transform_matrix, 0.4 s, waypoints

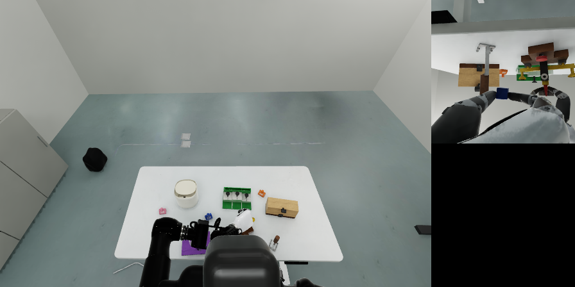R 177 -197 71, 85 -11 -51, 12 99 0, 13, tips -25 138 199, -32 170 214, -39 127 163, -60 130 156, -81 134 150. L 361 -89 60, 33 11 -94, 32 -95 1, 9, tips 29 119 189, 30 166 198, 37 127 148, 58 132 141, 79 136 135. Camera -72 22 1126, 69 1 -73, -2 -100 -3
right matrix: -0.506 0.123 0.854 0.177 0.063 0.992 -0.106 -0.197 -0.860 0.000 -0.510 0.071; gripper: 0.013; thumb: -0.025 0.138 0.199; index: -0.032 0.170 0.214; middle: -0.039 0.127 0.163; ring: -0.060 0.130 0.156; little: -0.081 0.134 0.150
left matrix: 0.887 0.323 0.330 0.361 0.306 -0.946 0.106 -0.089 0.347 0.007 -0.938 0.060; gripper: 0.009; thumb: 0.029 0.119 0.189; index: 0.030 0.166 0.198; middle: 0.037 0.127 0.148; ring: 0.058 0.132 0.141; little: 0.079 0.136 0.135

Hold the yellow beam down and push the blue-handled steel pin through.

right matrix: -0.487 -0.022 0.873 0.209 -0.028 1.000 0.010 -0.164 -0.873 -0.019 -0.488 0.064; gripper: 0.000; index: -0.032 0.170 0.213
left matrix: 0.887 0.324 0.330 0.361 0.307 -0.946 0.106 -0.089 0.347 0.007 -0.938 0.061; gripper: 0.000
